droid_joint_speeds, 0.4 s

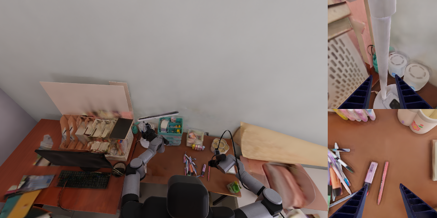R joints -42 -80 44 -107 -67 60 -47, 423 -338 132, 40 3 -91, 0 -100 -4, 59. L joints -75 26 -61 -45 1 72 0, 675 279 223, 73 59 -35, 61 -79 -8, 43. Camera -53 59 1300, 68 3 -73, 6 -100 1

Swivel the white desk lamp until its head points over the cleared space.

[0.00, 0.00, 0.00, 0.00, 0.00, 0.00, 0.00, 0.42, 0.00, 0.00, 0.00, 0.00, 0.00, 0.00, 0.00, 1.00]
